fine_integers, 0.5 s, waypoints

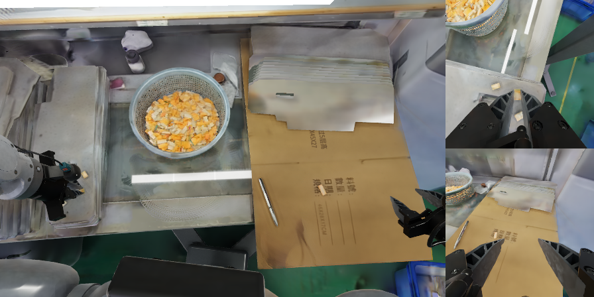R 254 -407 170, 66 26 -71, 38 -93 1, 59. L 191 320 145, 8 -16 -98, -90 -43 -1, 11. Camera 95 -22 824, 33 4 -94, 11 -99 0
25448,-40670,17043,-27270,-5358,-11303,5939,19105,32010,14459,25732,-16181,2393,1055

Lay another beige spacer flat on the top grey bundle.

25487,-40719,17111,-27256,-5335,-11341,6002,17909,32830,13131,25926,-15841,2268,2555
